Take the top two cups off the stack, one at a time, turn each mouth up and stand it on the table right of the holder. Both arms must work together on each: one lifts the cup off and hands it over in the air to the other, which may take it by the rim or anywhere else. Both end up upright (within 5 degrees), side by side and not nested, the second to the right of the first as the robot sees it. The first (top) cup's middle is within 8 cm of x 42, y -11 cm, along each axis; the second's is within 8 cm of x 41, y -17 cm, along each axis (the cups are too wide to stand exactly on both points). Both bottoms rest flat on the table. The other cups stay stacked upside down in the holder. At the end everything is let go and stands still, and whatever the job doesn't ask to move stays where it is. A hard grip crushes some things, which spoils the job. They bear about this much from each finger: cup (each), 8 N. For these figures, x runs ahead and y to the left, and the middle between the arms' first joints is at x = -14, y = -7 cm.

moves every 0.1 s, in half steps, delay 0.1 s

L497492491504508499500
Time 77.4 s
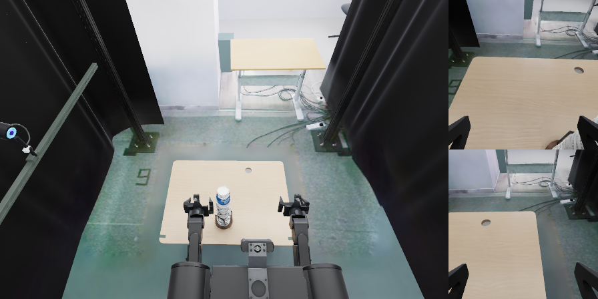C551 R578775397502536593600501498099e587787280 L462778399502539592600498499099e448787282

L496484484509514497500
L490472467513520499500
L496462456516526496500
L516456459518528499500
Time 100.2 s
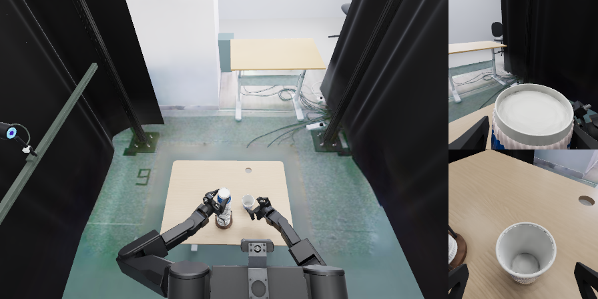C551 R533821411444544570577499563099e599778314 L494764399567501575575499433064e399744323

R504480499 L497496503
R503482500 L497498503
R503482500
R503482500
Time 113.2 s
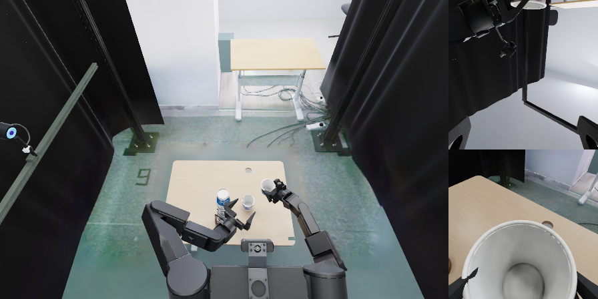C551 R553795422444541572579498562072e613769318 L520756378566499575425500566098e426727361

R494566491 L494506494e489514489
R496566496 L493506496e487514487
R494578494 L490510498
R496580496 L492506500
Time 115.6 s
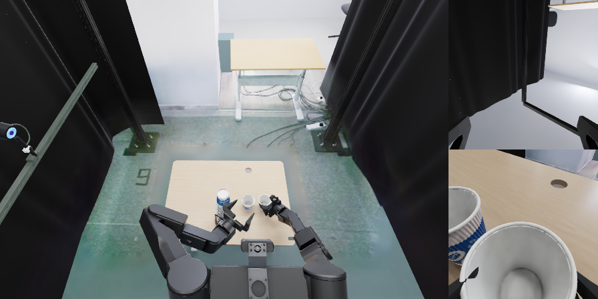C551 R553835422444541572579500562072e601770328 L519757377566500575425500566098e424729358

R494510494
R496508496
R496508496
R496506496
R496504499
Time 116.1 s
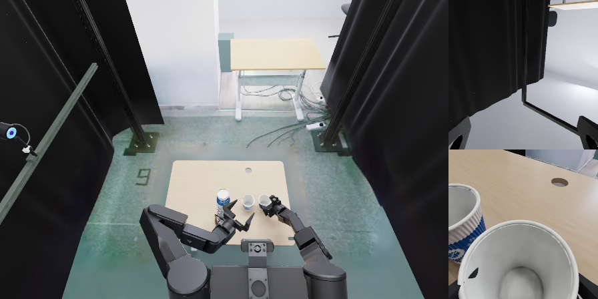C551 R553836421444543571579500562071e600770329 L519757377566500575425500566098e424729358

hold
hold
R500494503501500501495
R500492503503500500495
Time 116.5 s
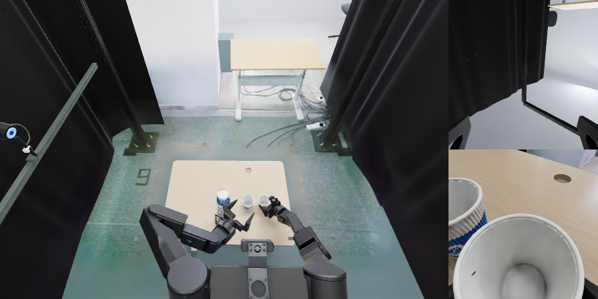C551 R553837421444543571578500562070e600770329 L519757377566500575425500566098e424729358

R500492503503500500495
R501492504501500501509
R501494504
R501494504
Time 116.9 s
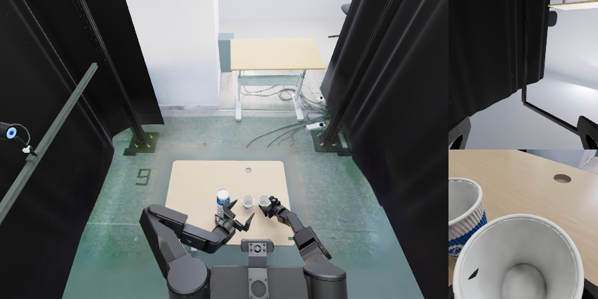C551 R552837421444543571578500562070e600770329 L519757377566500575425500566098e424729358

hold
hold
R499496501
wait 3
R500498500503500500530
R500498500501500499530
R511478483500500500519
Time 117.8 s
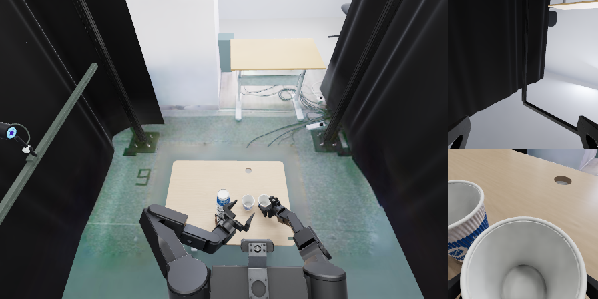C551 R552836421444543571578500562097e602770326 L519757377566500575425500566098e424729358

R526458466
R544432454
R549418452
R529412466507500501500
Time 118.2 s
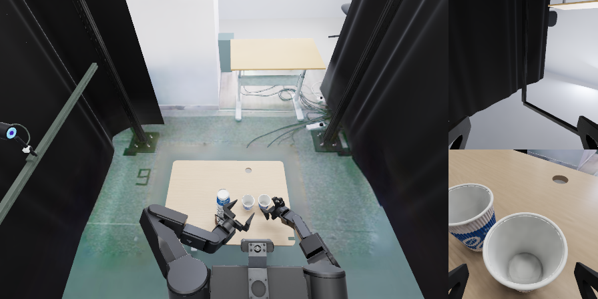C551 R558827413444545570578501562099e609771317 L519757377566500575425500566098e424729358

R514424477507498501500
R506460489
R506486494
R509504494
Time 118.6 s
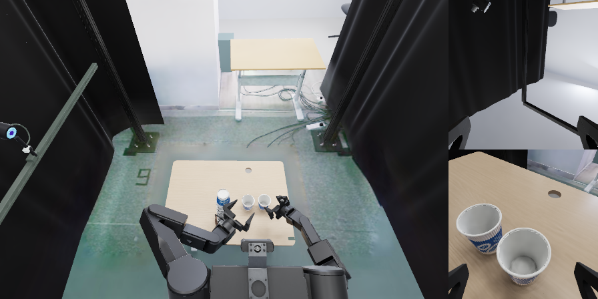C551 R559817411443542571578499563099e615771310 L519757377566500575425500566098e424729358

R509506494
R509506494
R510506496
R509504497
R504502499
hold
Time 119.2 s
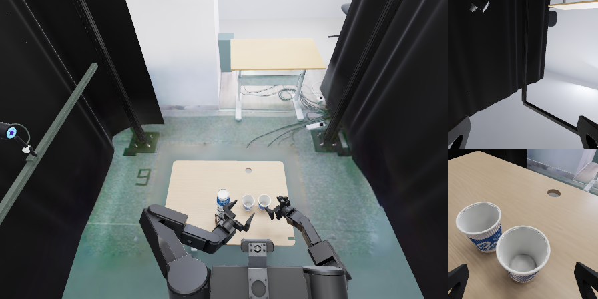C551 R560818410444543571578499563099e615771310 L519757377566500575425500566098e424729358

hold
hold
hold
hold
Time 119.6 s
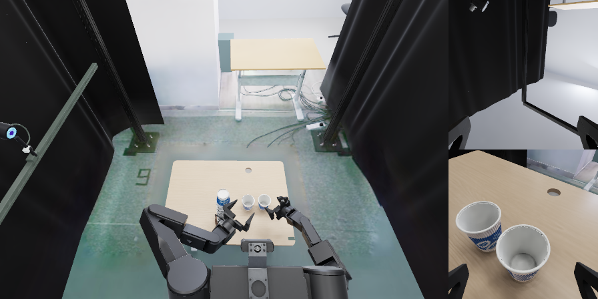C551 R560818410444543570578499563099e615771309 L519757377566500575425500566098e424729358

hold
hold
hold
hold
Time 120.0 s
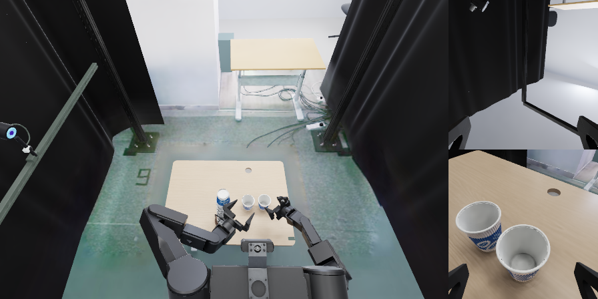C551 R560818410444543570578499563099e615771309 L519757377566500575425500566098e424729358

hold
hold
hold
hold
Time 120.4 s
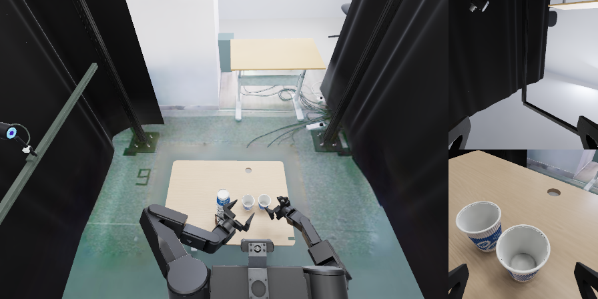C551 R560818410444543570578499563099e615771309 L519757377566500575425500566098e424729358

done
